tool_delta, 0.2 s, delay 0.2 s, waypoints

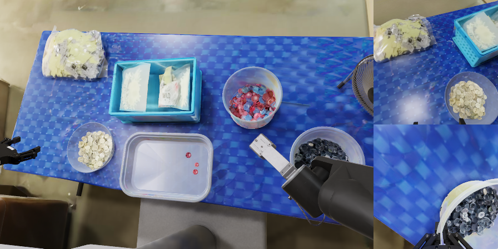R 125 814 51, 13 98 12, 74 -17 65, 3. L -619 693 151, 24 82 52, 90 1 -43, 70. Camera 869, -21 94 25, 98 22 0

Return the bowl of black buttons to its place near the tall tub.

R500498495501500499497
